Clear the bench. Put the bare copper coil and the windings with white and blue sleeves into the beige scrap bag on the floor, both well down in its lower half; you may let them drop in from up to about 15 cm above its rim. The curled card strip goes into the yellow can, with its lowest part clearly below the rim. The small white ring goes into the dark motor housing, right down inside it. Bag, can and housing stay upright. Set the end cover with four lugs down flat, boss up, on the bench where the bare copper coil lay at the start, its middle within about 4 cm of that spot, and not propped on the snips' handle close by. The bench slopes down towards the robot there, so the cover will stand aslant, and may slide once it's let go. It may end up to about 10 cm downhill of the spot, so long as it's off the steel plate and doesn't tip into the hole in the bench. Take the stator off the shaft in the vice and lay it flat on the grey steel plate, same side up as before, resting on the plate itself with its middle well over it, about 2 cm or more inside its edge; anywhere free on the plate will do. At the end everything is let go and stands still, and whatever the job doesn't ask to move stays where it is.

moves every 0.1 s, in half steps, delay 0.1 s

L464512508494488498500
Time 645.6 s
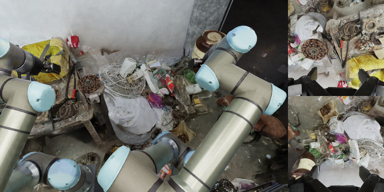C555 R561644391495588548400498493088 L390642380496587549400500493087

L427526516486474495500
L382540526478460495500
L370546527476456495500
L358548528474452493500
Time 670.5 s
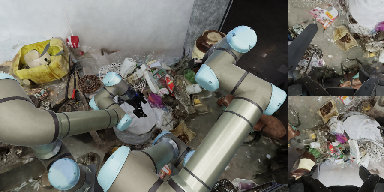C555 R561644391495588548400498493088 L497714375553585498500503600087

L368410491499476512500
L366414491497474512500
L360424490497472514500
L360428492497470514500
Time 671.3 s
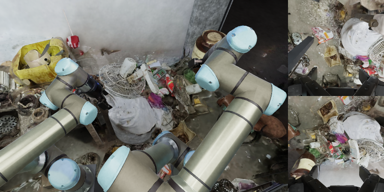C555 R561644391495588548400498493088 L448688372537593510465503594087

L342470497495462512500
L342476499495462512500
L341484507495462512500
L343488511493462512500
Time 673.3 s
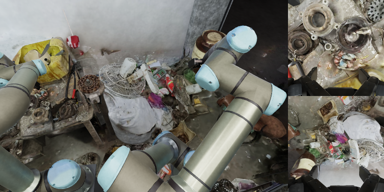C555 R561644391495588548400498493088 L324711412499598518403495523087

L475526517
L488512507
hold
hold
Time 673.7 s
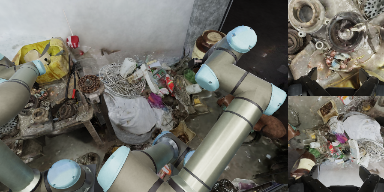C555 R561644391495588548400498493088 L320716415499598518403495523087

hold
L500536506504504500500
L499572512508508498500
L501604514510510499500
L501604514510510499500
L501592514506506500500
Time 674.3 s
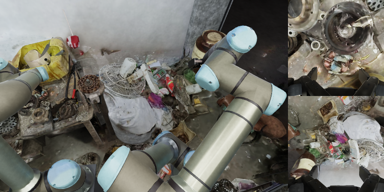C555 R561644391495588548400498493088 L319728417500597523404494527087

L501582516
L501558514
L502544508
L502520502
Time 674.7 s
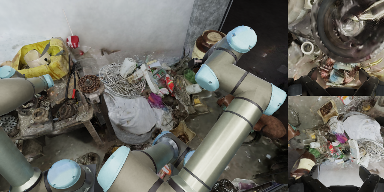C555 R561644391495588548400498493088 L320741420501597525404493528087

L502510500
L502502498500502500460
L500502498500502500460
L500502498500500500460
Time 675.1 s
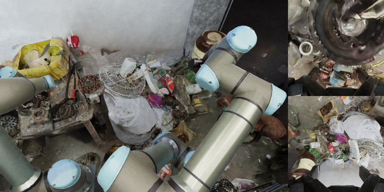C555 R561644391495588548400498493088 L320743420501597525404493529078

L500502500500500500460
L500498498500498500460
L500498498500500500460
L500500496500500500460
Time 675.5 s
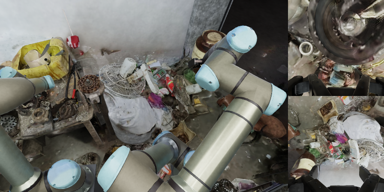C555 R561644391495588548400498493088 L320743420501597525405493529068

L500500498
hold
hold
hold
